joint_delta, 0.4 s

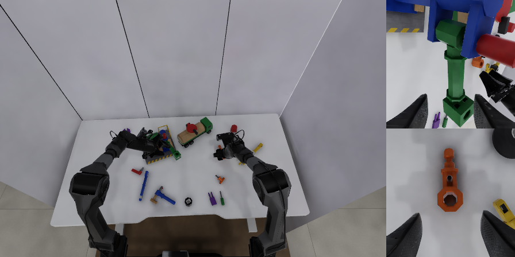R joints 20 113 -69 -5 30 9, 414 -176 70, 35 8 -93, 22 -97 0, 56. L joints -7 105 -71 -55 54 -3, 388 120 161, 19 -69 -70, 41 -59 70, 44. Camera -105 -28 1071, 56 1 -83, 2 -100 -1

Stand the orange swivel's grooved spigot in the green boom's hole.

R500500500500500500501 L501499498497501501501
